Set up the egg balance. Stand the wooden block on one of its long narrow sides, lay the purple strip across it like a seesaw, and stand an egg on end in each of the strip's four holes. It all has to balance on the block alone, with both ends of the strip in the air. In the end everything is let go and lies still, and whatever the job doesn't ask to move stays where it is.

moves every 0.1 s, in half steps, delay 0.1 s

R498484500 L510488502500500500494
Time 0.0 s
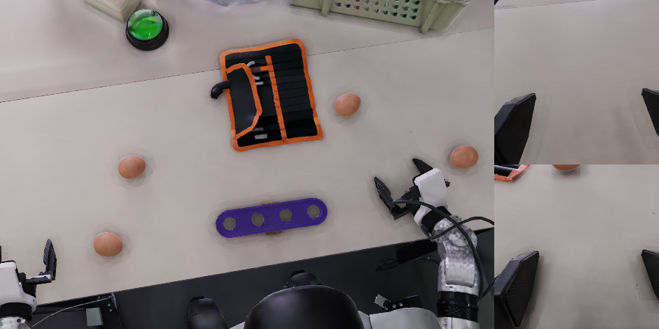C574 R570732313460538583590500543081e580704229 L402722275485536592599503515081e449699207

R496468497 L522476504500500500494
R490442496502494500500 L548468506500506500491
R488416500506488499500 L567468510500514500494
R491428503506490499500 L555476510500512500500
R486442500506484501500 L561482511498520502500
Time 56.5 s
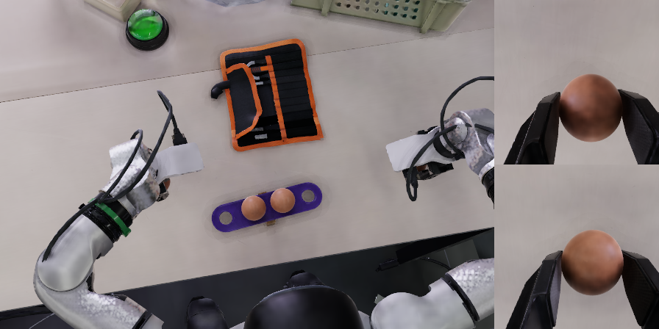C574 R570719310474597496476498597043e588656269 L462720301512599508537503407043e442659257

R409486484493506541500e505514495 L559478486518508452500
R406478490495506542500 L559478488518508452500
R402474493497504542500 L559478488518506452500
R405480487495504542500 L561478488518506452500
R405484483493504541500 L559476488518506452500
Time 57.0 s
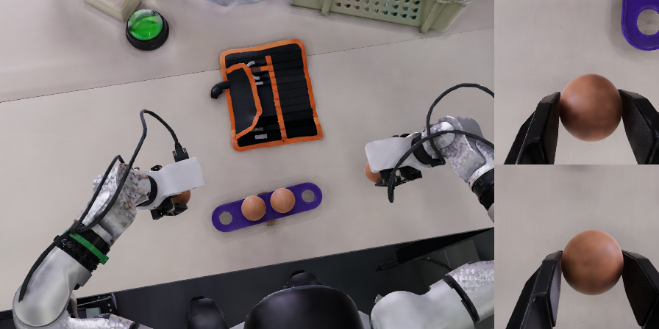C574 R552717306449586492481498598043e589659268 L473718295544588516534500406043e437662247

R407482484493506541500 L559476490518506452500
R411482484493506539500 L554478493518506454500
R437484491495504530500 L537482498514504468500
R444488492497502528500 L532484502513502472500
R448488495497502526500 L526488503513500474500
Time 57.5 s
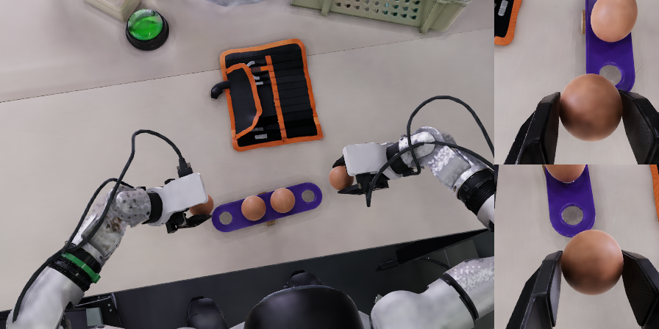C574 R538716303431571491486499599043e588661270 L483716292568571520530499405043e435665242

R448488493497502526500 L526492501511500473500e496528489
R460488495499502520500 L519490505510500479500e497524491
R466490496499502520500 L517488509512500480500
R468490496496502522500 L512488510512502480500
R470490497496502522500 L513494506510502479500
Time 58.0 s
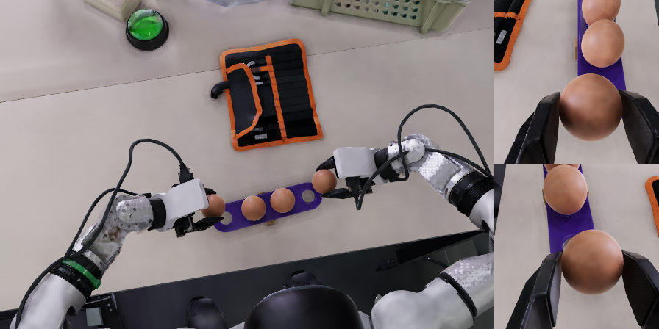C574 R530716301421561489487501599043e588664271 L488716291579557523530498404043e434669241

R476490500499502520500 L511494506509502481500
R481490503499502516500 L510494504509500485500
R479490502498504524500 L510494504510502475500
R477490502496506534500 L511494504512502466500
R481488503497504528500 L507494505511502471500
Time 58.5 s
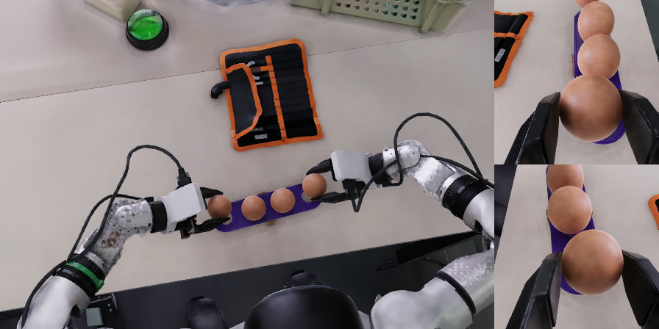C574 R527717300415551489488502599043e587667271 L491716291586545523527497404043e435673240

R488484508501502516500 L501490506509500485500
R495484507503502507500e503508496 L497490506505498495500
R495488505e503508494 L497494504
R495490505 L497496504
R493490503 L497496504
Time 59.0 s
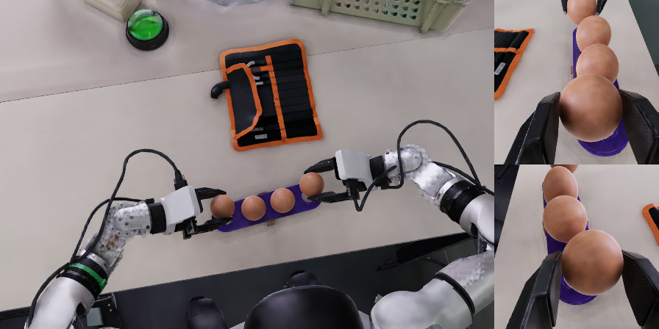C574 R526716301411544491491502600043e587671271 L492715291590536524526499404043e435677241

R494492501 L498496502
R496492499 L498496502
R496492499 L500496502
R496492499 L497496504
R496492499 L499496504
R496494499 L497496504
R496494499 L498496502
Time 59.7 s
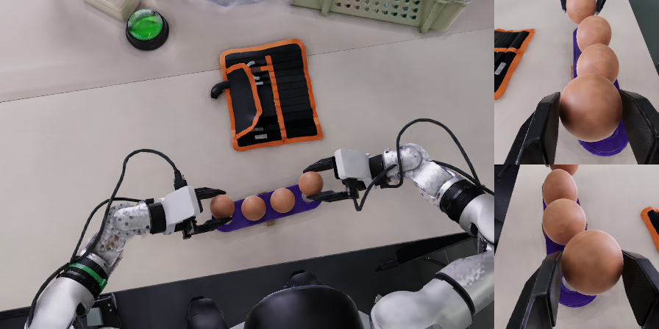C574 R525716301410543491491502600043e587671271 L492716291590536524526498404043e435677241

R498496502 L497496504
R498496500 L497496504
R498496502 L497496504
R498496502 L498496502
R498496502 L498496502
R498496502 L497496504
R498496502 L499496504
L500496502
L498496502
L498496502
L498496502
L497496504
L497496504
R501504492 L501498494
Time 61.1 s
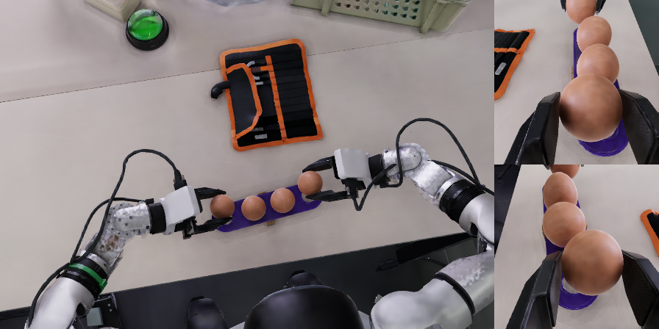C574 R525715301410543491491501600043e587671271 L492715291590536524527499404043e435677240

R503508484 L504502487
R501508484 L507502483
R502510486 L504506487
R502514488 L502512488
R504516490 L501514492
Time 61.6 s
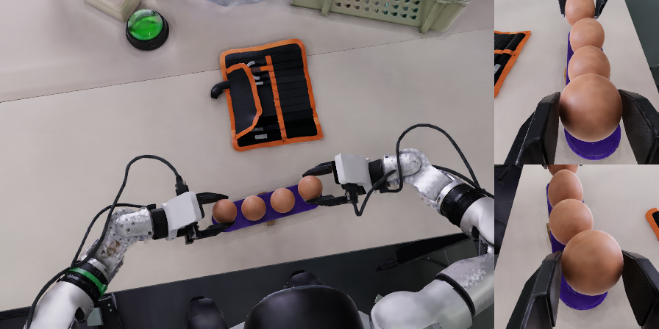C574 R525717299410542491491501600043e588672270 L493716289590535525527498404043e435677239

R501516492 L501516494
R501520496 L501518496
R503516496 L498514498
R502510498 L498508500
R503506496 L498504500
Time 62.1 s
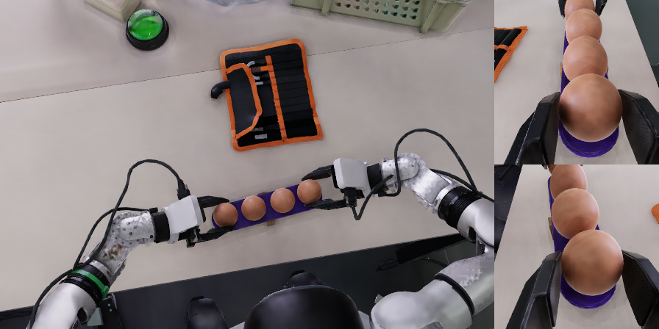C574 R525719298410542491491501600043e588673270 L493718288590535525527499404043e435678239

R503506496 L498504498
R503504496 L500504498
R503504496 L500504498
R503504496 L500504498
R503504496 L498504498
R503504496 L498504498
R502504498
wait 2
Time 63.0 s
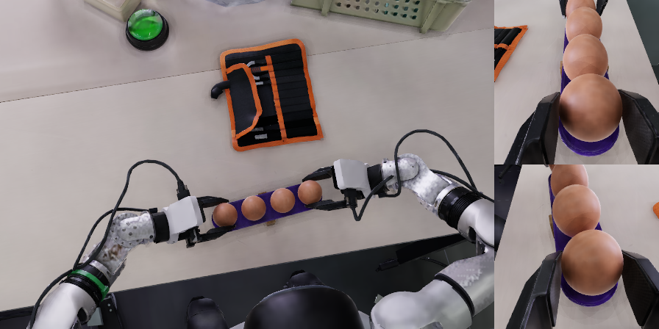C574 R525720298410542491490501600043e588673270 L493719288590535525527499404043e435679239

hold
hold
hold
R500500500500500500514 L500500500500500500514
R500500500500500500513 L500500500500500500513
R500500500500500500509 L500500500500500500509
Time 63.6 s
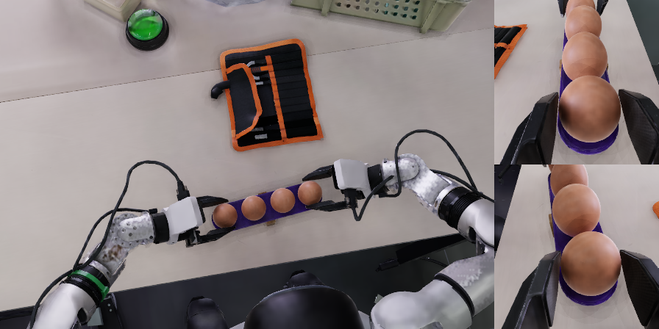C574 R525720298410543491491501600054e588673270 L493719288590535525527499404054e435678239

hold
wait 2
R508492501 L492492499
R517484505 L483484495
R535462510500504500500 L467462492500496500500
R542442517500508502500 L457442490500492498500
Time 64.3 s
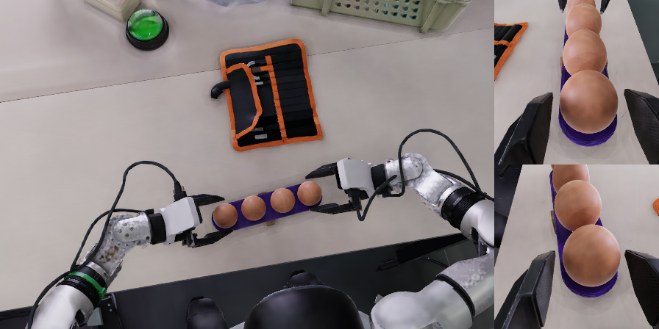C574 R528719298411544491491502600055e589672269 L491718288590536525527499404054e435676237

R549422523501524504500 L449424489500478498500
R547412520501534506500 L448414487501466496500
R528436513501526506500 L469436493501474496500
R505468505499512506500 L494464501503488494500
R494492501 L507488505503496494500
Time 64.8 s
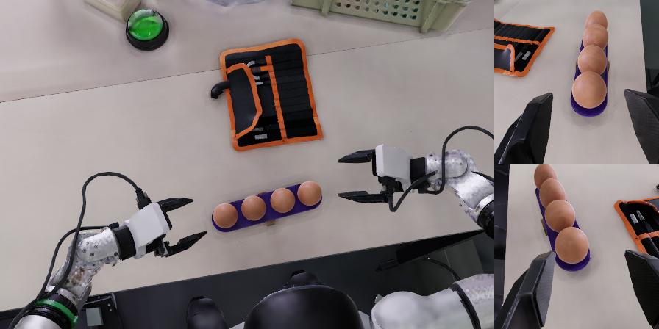C574 R538706301410543505507501600055e593661261 L481704285585537539542499409054e433662228

R497494504 L499494504
R497496504
R499496504
R498494502
R498494502
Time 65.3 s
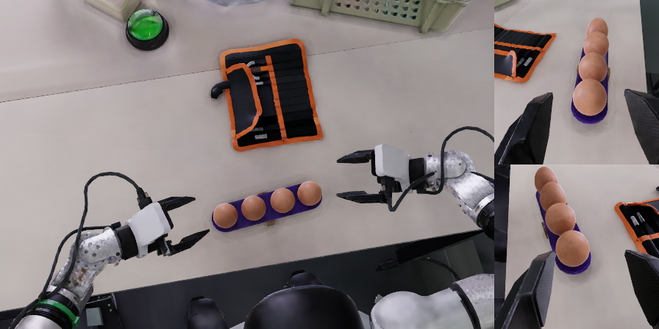C574 R538706302410543506507501600055e593661261 L481704285585535540543499410054e433662228

R498494502
R499496504
R499496504
R499496504
R499496504
R499496504
R499496504
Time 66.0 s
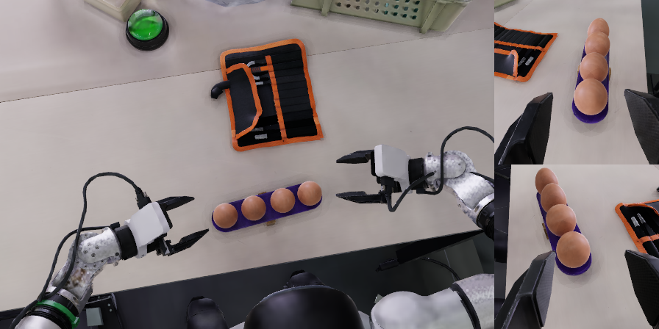C574 R537705301410543506507501600055e593661261 L481704285584535540544499410054e433661228

hold
hold
hold
hold
hold
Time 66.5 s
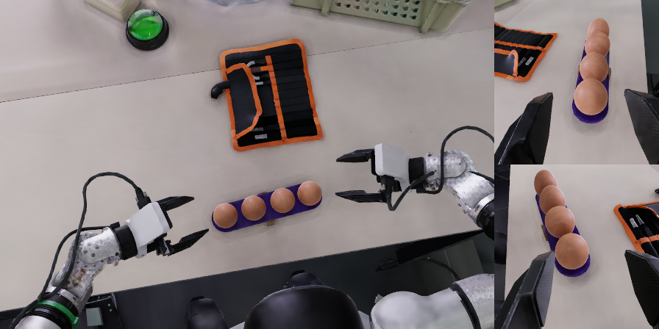C574 R537705302410542506507501600055e593661261 L481704285584535540544499410054e433661228

hold
hold
hold
hold
hold
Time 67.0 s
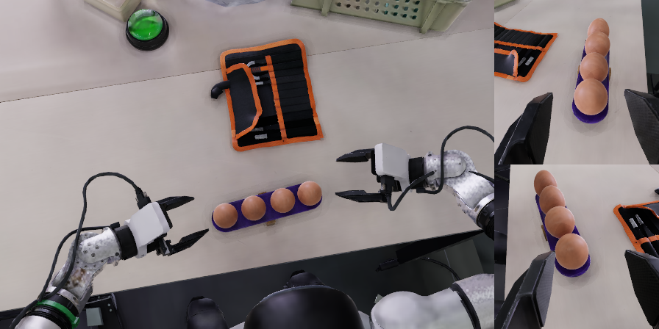C574 R537705302410542506507501600055e593661261 L481704285584535540544499410054e433661228

hold
hold
hold
hold
hold
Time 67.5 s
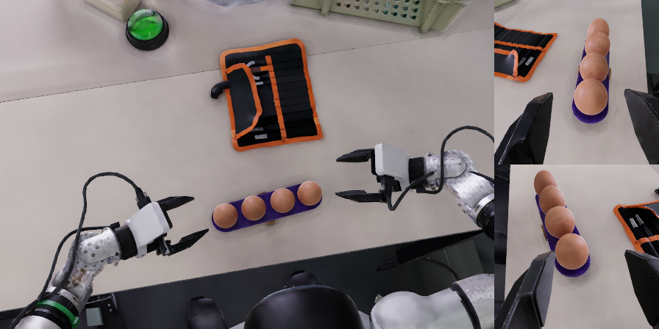C574 R537705302410542506507501600055e593661261 L481704285584535540544499410054e433661228

done
